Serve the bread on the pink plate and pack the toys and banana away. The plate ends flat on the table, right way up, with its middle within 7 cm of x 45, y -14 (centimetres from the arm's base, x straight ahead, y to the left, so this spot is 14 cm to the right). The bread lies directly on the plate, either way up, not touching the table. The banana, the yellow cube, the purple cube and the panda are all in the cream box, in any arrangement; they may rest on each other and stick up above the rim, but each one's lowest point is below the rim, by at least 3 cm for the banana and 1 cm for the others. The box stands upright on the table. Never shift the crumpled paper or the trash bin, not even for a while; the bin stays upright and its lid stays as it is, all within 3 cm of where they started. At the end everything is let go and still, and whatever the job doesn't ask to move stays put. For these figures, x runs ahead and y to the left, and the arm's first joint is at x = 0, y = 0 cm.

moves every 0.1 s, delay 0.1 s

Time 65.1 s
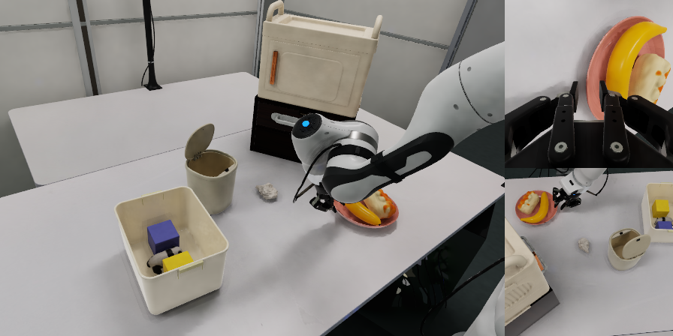C534 R577656445542587525577451541035e620534357

R534480537484513533514
R528495528487510527517
R519506519490507521505
R505509507494503512505
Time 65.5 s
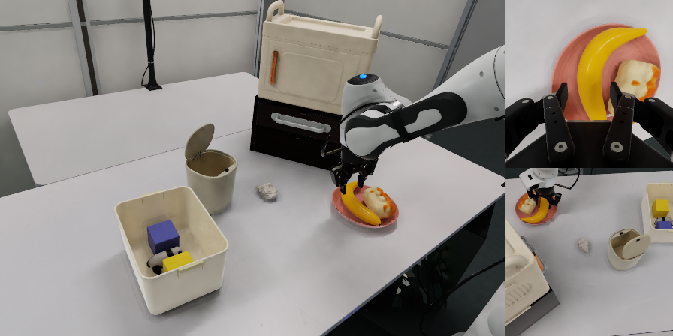C534 R588651456516598507593482533058e627534356

R496508501496501507500
R493505498497499503500
R493502498498499502500
R494500499498498502500
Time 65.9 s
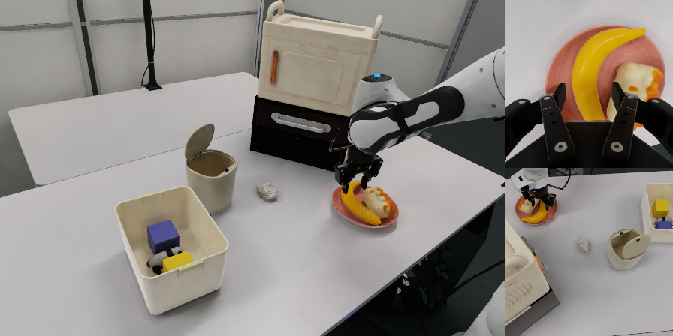C534 R590653458510599504595489530060e627534358

R494499499499498502500
R496499499
R498500499
hold
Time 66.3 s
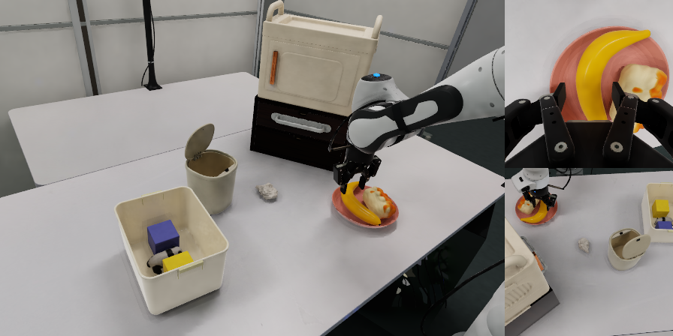C534 R588653458509600503594491532060e627534358

hold
hold
hold
hold
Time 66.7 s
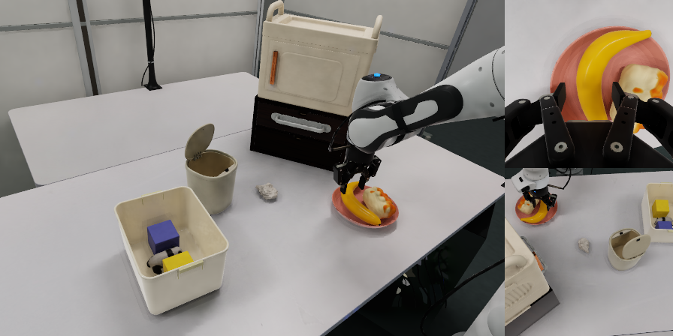C534 R588653458508600503594491532060e627534358

hold
R502512498500503500500
R504523496500505500500
R504532496500505500500
R505536496500505500500
R504531496500504500500
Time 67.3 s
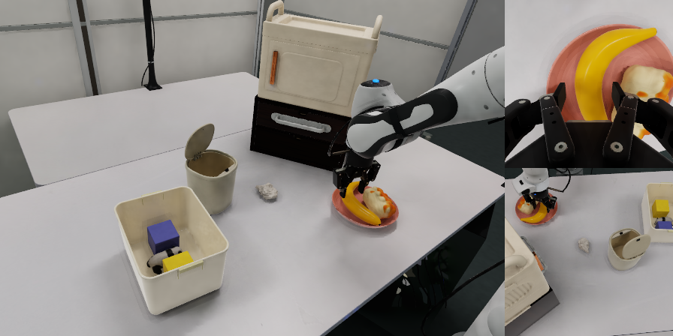C534 R589658457508600502595491530060e625535360

R503525497500503500500
R502515497501503500460
R501508497501502501460
R501503497501502501460
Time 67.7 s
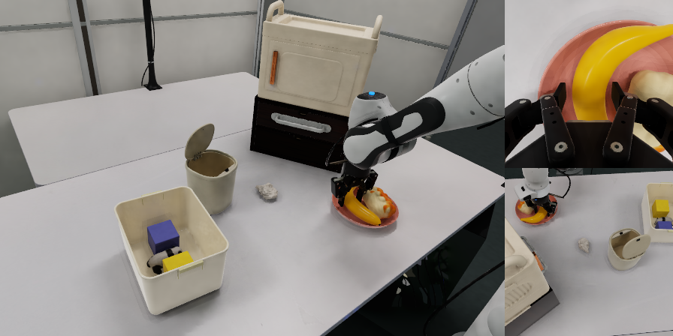C534 R590665458509600502595491529052e622536364

R502501496501502501460
R502501496501502501460
R502501496501502501460
R500484495501502501460
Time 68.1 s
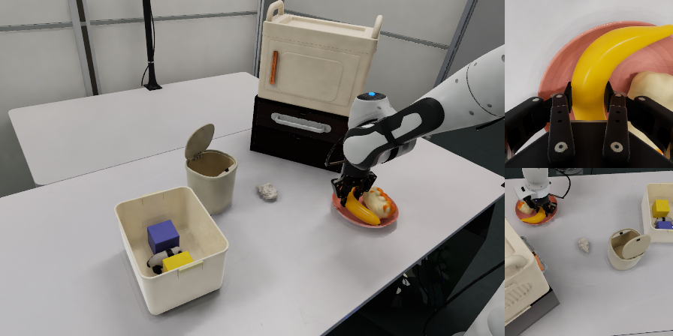C534 R589665458509600502595491529040e623536364

R499467494
R498455494
R498447493
R499458494
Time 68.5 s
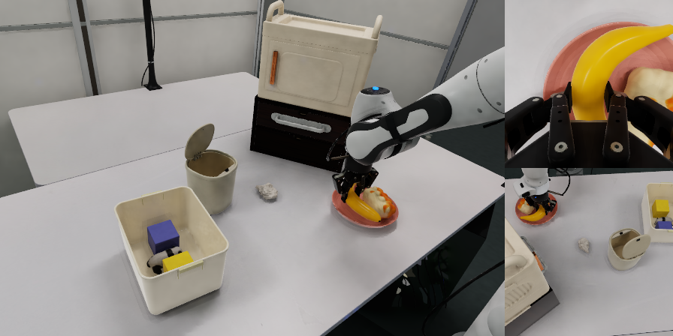C534 R589659458507600503596493527040e625535361

R500471496
R501485497499500497490
R502492498499500496490
R502494498499500496490
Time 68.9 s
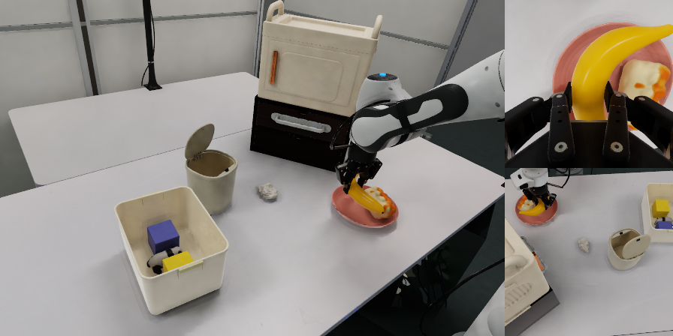C534 R588652457505600503596494527040e628534357

R502494499499500496490
R501494500
R501495501
R501497501
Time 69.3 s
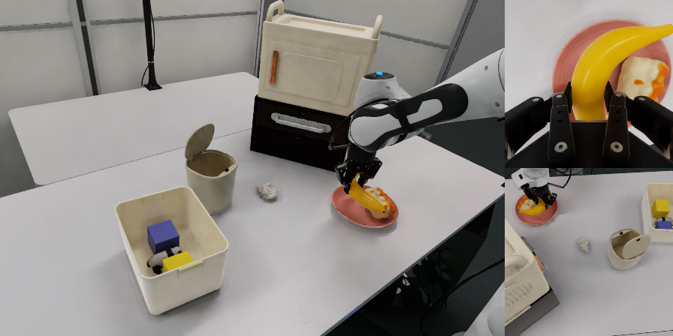C534 R588651456508600502596492527040e628534357

R501499501
hold
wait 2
R488497494500499501490
R476493489
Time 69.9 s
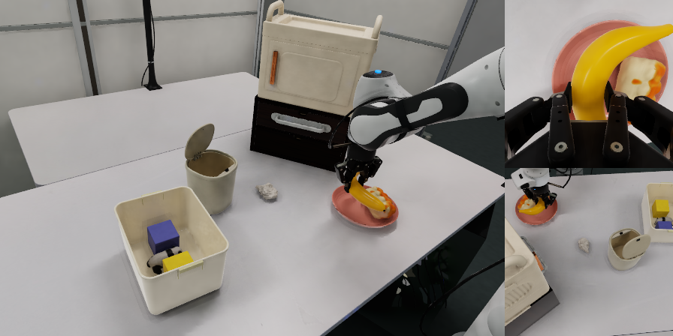C534 R588650456509600502596491527040e628534356

R454486478499497501490
R437480470499496502490
R425476464499495502490
R420475461499495503490
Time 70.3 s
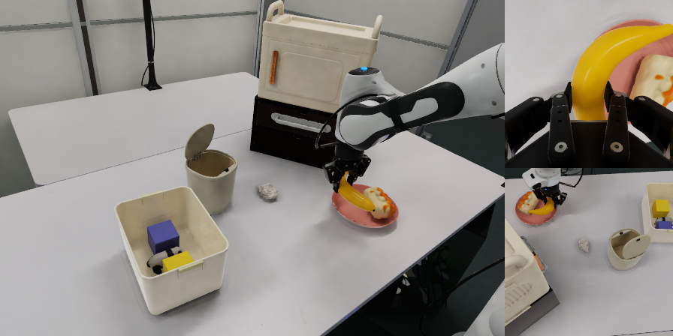C534 R579648452509600503595490530040e627533355

R420475460498494503490
R421476461498494504490
R422477463497493504490
R422478464497493503490
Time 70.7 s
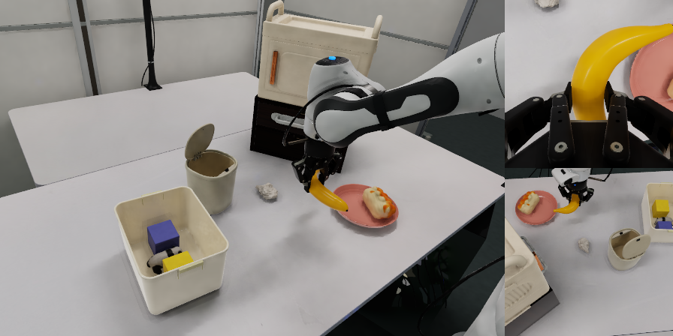C534 R552639439507600504592492537040e624533353

R420481465497493503490
R418483466496493502490
R416486465496493502490
R415487465496492502490
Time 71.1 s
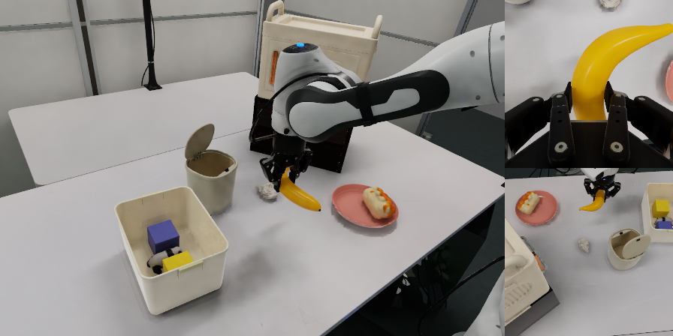C534 R529631427505600504589494545040e618534353

R414489465496492502490
R414490464496492502490
R414492463495493502490
R413494461495493502490
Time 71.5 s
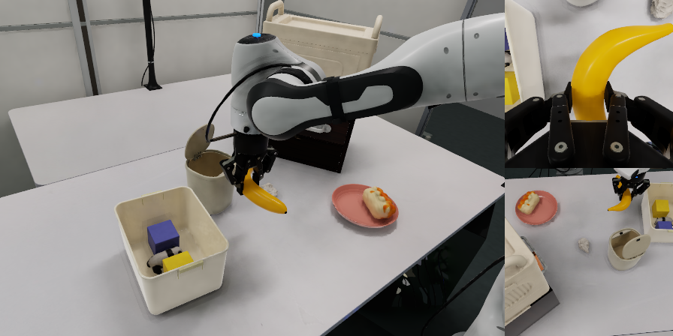C534 R509626417503600504585495552040e610537356

R414500460495493501490
R414505459496494501490
R420516462496494501490
R425525466497495501490
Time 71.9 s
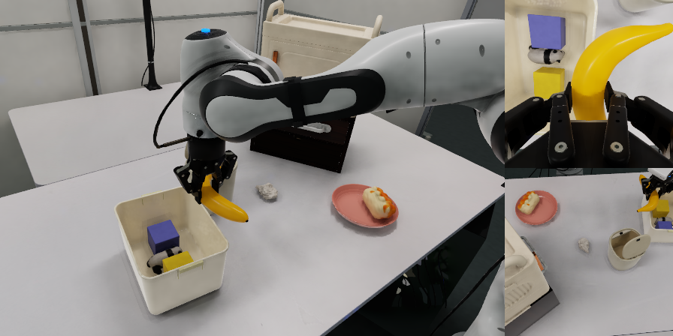C534 R486624404501600502581498559040e597542359

R440537475498496500490
R452545483499497500490
R468548491
R476547497499498501490
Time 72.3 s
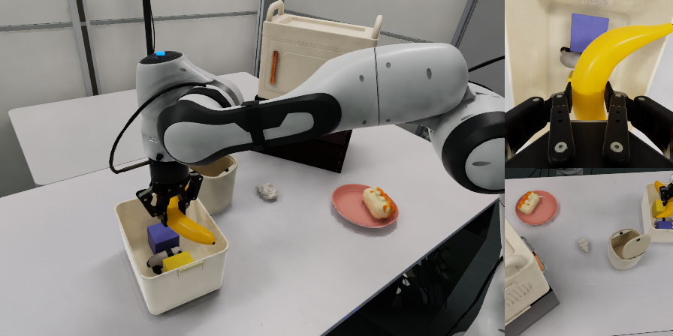C534 R469632394501600500578499562040e583551362

R483541500
R487535501500499503490
R489527501501499503490
R492522501501499503490
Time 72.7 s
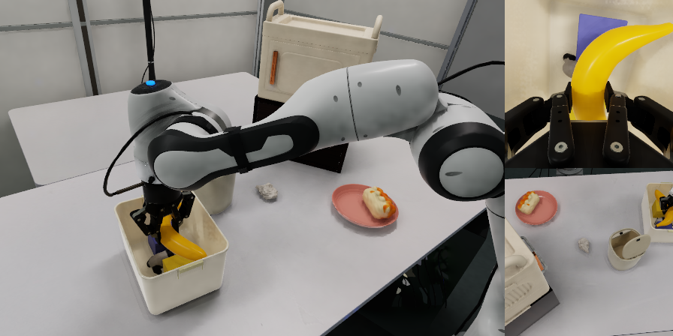C534 R465646393502600498578499563040e578556363

R494515500
R496510500
R496507500
R497506500
